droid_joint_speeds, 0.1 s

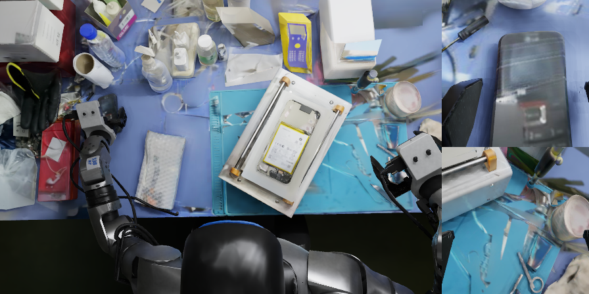R joints 34 -68 -73 -38 56 64 43, 203 -280 207, 67 21 -71, 48 -85 20, 82. L joints -22 46 14 15 -33 47 -5, 337 340 12, 74 10 -67, 14 -99 1, 69. Camera 145 -12 847, 11 8 -99, -3 -100 -8

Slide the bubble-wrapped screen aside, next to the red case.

[0.05, -0.07, 0.73, 0.01, -0.71, -0.96, -0.13, 0.00, -0.02, 0.31, -0.14, -0.47, -0.13, 0.60, -0.06, 0.14]
